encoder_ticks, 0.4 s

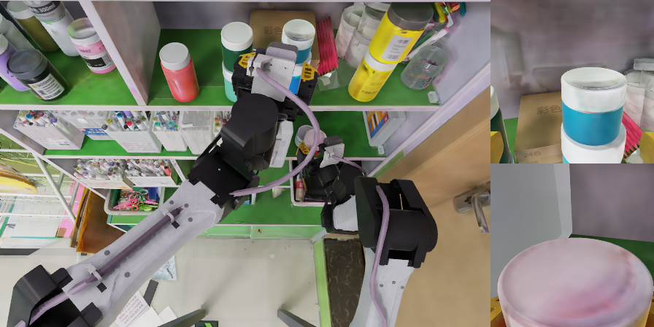R joints -4 140 51 83 -21 -1, 519 -215 349, 95 29 -9, 29 -96 -2, 59. L joints -40 108 89 22 -25 1, 489 -76 684, 97 -25 5, -25 -97 0, 79. Camera 134 -22 1044, 42 0 -91, 1 -100 0
2006,3642,2629,2996,1814,2038,59,1594,3278,3061,2300,1764,2056,79

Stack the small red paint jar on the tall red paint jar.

2061,3376,2344,3037,1880,2035,18,1722,3032,2776,2281,1866,2038,80
